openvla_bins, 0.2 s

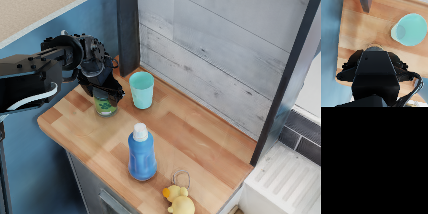R -109 -23 747, 9 48 87, 89 35 -28, 43. Camera 610, 0 -63 -77

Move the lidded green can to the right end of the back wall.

127 126 127 129 128 129 149
